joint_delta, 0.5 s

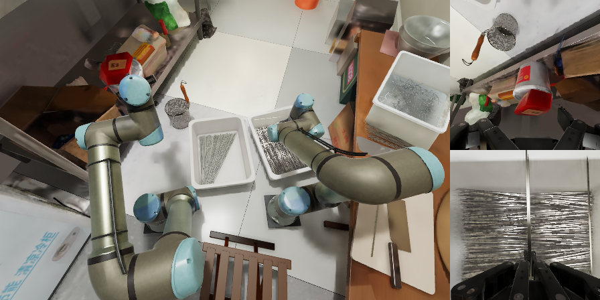R joints -79 -82 -135 -53 90 90, 369 -373 119, -1 0 -100, 98 19 -1, 5. L joints -78 -54 -118 -48 101 -14, 411 309 513, 70 35 -63, -50 87 -7, 88. Camera -189 -9 1101, 46 -2 -89, -5 -100 0

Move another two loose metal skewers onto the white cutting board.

R491570558376499496495
